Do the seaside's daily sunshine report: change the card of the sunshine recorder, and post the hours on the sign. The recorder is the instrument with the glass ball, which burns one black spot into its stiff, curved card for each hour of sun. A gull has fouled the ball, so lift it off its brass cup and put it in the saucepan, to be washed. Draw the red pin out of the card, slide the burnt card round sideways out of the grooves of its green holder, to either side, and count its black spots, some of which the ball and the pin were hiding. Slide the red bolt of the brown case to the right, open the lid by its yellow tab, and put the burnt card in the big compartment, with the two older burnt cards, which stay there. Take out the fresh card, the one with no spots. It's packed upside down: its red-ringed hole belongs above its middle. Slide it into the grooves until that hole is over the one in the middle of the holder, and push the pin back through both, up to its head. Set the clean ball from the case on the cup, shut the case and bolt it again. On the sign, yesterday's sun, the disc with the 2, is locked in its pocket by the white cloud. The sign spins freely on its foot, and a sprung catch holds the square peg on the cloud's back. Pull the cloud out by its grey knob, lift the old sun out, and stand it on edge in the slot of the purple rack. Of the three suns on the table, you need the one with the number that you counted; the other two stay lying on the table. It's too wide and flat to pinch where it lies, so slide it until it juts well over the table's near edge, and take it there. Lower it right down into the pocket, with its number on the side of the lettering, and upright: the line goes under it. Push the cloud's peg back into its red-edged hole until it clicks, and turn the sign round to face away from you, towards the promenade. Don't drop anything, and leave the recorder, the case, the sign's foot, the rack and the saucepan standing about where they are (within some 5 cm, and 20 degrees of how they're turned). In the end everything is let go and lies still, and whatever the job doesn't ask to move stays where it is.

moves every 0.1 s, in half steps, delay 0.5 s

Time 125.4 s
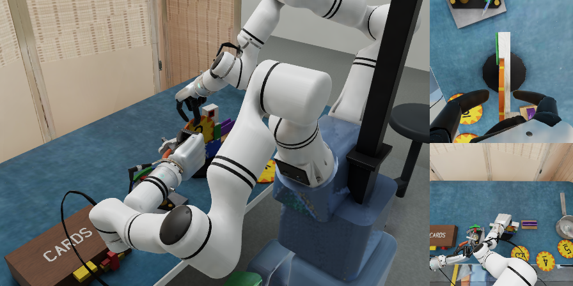C533 R481645505498600493439504579033e537541470 L474633451455542579586496550015e493597345

hold
hold
hold
hold
hold
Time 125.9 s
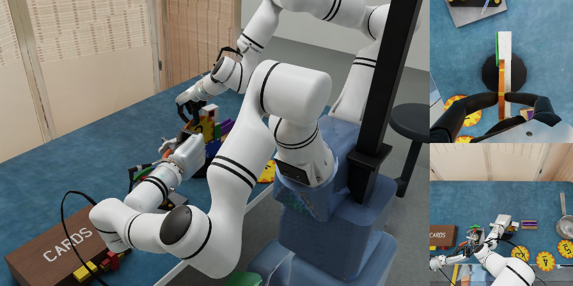C533 R481647505498600493438504579007e536543470 L474633451455542579586496550015e493597345

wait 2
R500484500
R497468500
R494454499
R495450497
R494442492
R494436489
R480436478
R469440468
R455446469499492506499
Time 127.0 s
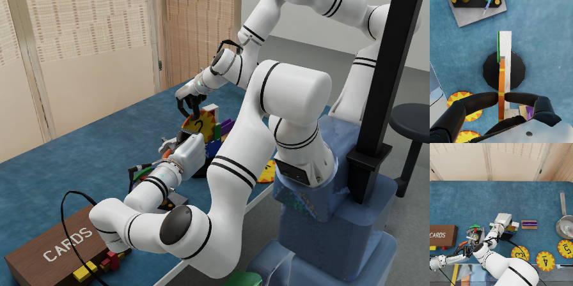C533 R481641505499600494438504579007e538539470 L474633451455541579586496550015e493597345

R451450480505484506499
R451466509511476504499
R451480529514472504499
R482504571520474499499
R508518593522478495499
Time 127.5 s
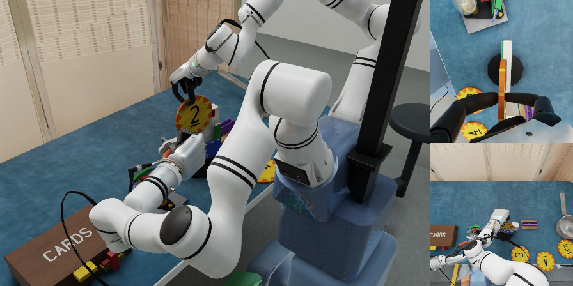C533 R478627501500600494438504578007e541532470 L474633451455541579586496551015e493597345

R543534612520488487499
R559540612518494483499
R573544608516502482499
R580546603515506480499
R585552594511510478499
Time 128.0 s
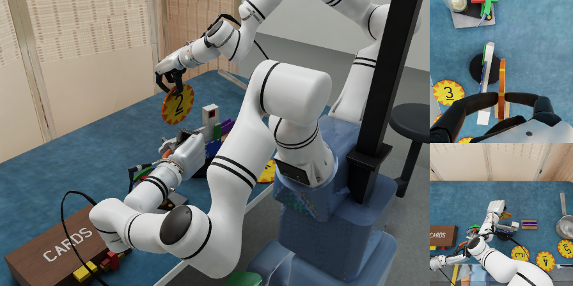C533 R469623509497600506423494563007e541531472 L474633451455541579586496551015e493597345

R588554588508512478499
R570558565506512482499
R550558547504510486499
R520552522502504493499
R505542509
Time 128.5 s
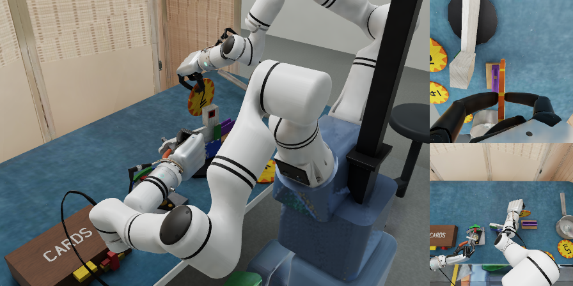C533 R485634536512597520422497562007e539535480 L474633451455541579586496551015e493597345

R496522501
R497506500
R494496499
R494496499
R494498499
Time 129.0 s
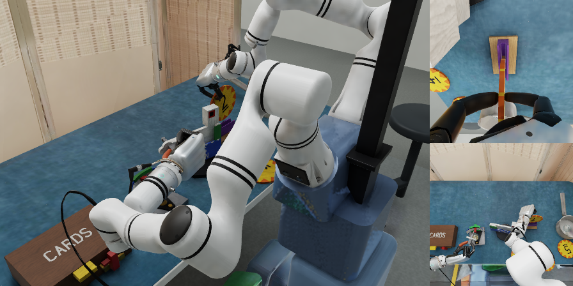C533 R499648548525594522427503568007e536545486 L474633451455541579586496551015e493597345

R496498501
hold
hold
hold
R500504500
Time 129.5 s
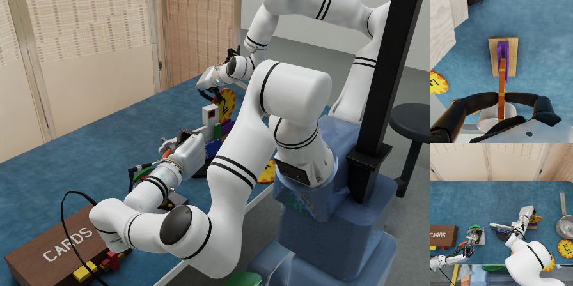C533 R499650548525594522427503568006e535548486 L474633451455541579586496551015e493597345

R502508499502500496499
R502514499
R500518497
R502522499
R502526499
R502532499
R500534500
R499528498
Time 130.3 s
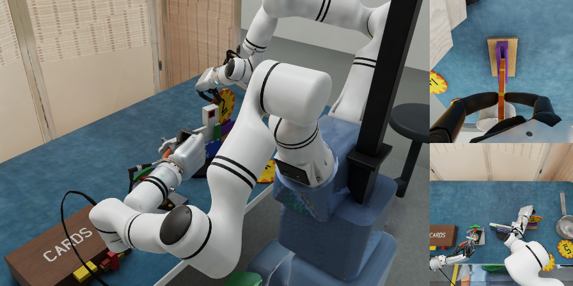C533 R499651548527593524427504568006e535549486 L474633451455541579586496551015e493597345

R500520500
R500510500
R500504500
R500500500500500500529
R500500500500500500529
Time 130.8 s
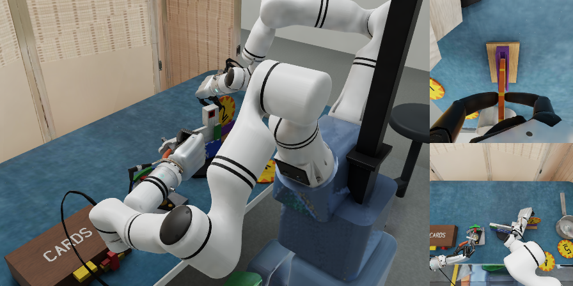C533 R499658548527593523427504568006e534555486 L474633451455541579586496551015e493597345

R500502500500500500517
hold
hold
hold
hold
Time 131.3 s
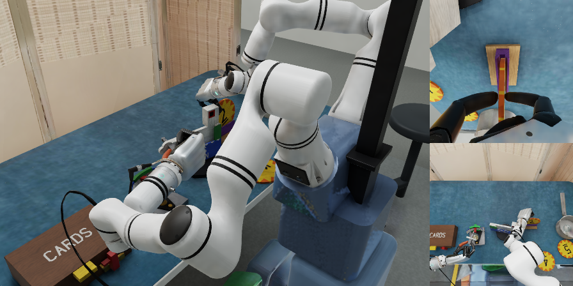C533 R499660548527593523427504568016e534557486 L474633451455541579586496551015e493597345

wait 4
R495482497
R488462492
R486454488495504504500
R492458486491506505500
R518460478473516508500
R539460466456524512500
R569462458442534513500
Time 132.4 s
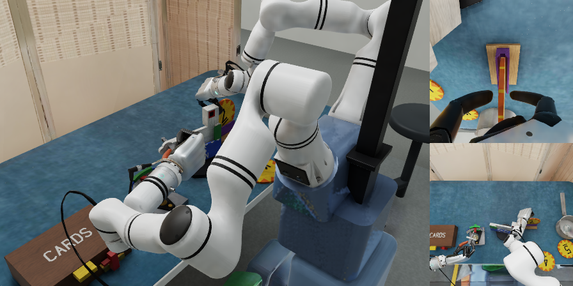C533 R498658548527593524427504568024e534555486 L474633451455541579586496551015e493597345

R587466449432538511500
R605474442428546509500
R606478441425554509500
R612488441428560503500
R608492447433566502500
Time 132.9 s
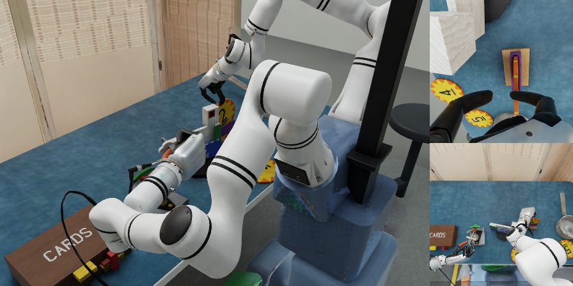C533 R503648542523597499436516575024e541538493 L474633451455541579586496551015e493597345

R613502449438570499500
R615510455442574495500
R613520459448574493500
R611528463454576493500
R603536469461574496500
